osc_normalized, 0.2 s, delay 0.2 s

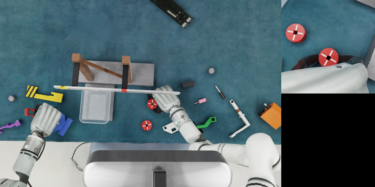R 389 -36 11, -19 47 -86, 92 39 1, 39, tips 1 100 115, -9 131 138, -14 82 80, -29 82 69, -48 84 66. L 332 371 77, 16 30 -94, 87 -49 -1, 17, tips -5 99 108, 14 114 135, 14 82 75, 29 81 63, 47 85 58. Camera 218 13 1135, 19 0 -98, 0 -100 0

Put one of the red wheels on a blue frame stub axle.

[-0.009, -0.007, 0.036, -0.010, 0.005, 0.001, 0.51, 0.000, 0.000, 0.000, 0.000, 0.000, 0.000, 0.000, 0.000, 0.000, 0.000, 0.000, 0.000, 0.000, 0.000, 0.000, 0.000, 0.000, 0.000, 0.000, 0.000, 0.000, 0.96, 0.000, 0.000, 0.000, 0.000, 0.000, 0.000, 0.000, 0.000, 0.000, 0.000, 0.000, 0.000, 0.000, 0.000, 0.000]
